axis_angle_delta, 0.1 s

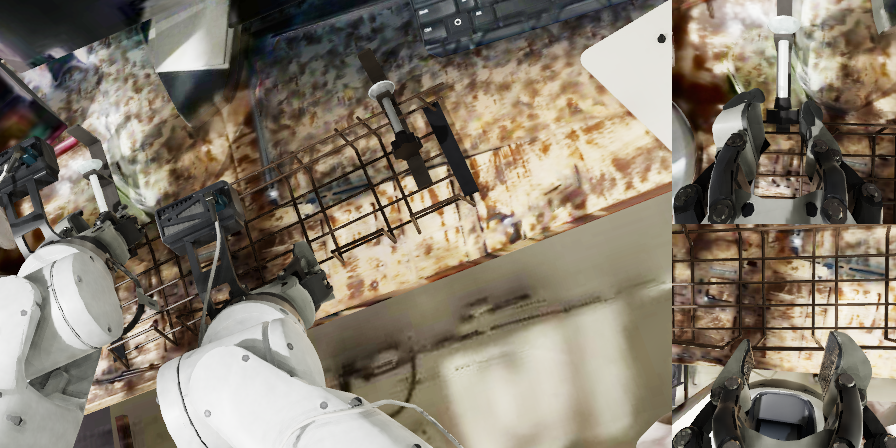R 436 20 46, 64 9 -76, 13 -99 0, 61. L 550 191 48, 68 14 -72, 17 -98 -2, 28. Camera 80 -238 853, 43 21 -88, -19 -93 -31

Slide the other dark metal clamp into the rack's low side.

right rotation: -0.64 0.32 -0.70 0.1; gripper: 2.1
left position: -0.7 0.0 0.2; rotation: -0.06 1.00 -0.04 2.0; gripper: 0.0
